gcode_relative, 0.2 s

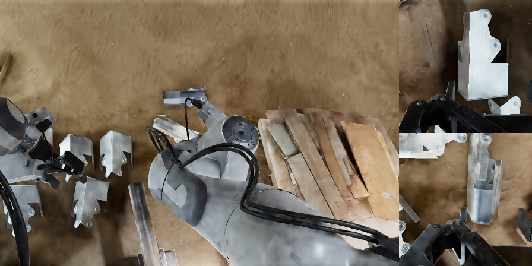R 403 95 75, 11 28 -96, -40 -87 -29, 63. L 316 395 79, -23 -45 -87, -15 89 -42, 88. Camera 86 30 975, 43 7 -90, 15 -99 0

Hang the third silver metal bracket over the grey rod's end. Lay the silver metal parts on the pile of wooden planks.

T1 G91 G1 X1.8 Y4.0 Z-14.3 A0.0 B0.0 C0.0 S63.6
T2 G91 G1 X-4.0 Y-6.6 Z-14.3 A0.1 B-0.3 C-0.1 S87.6
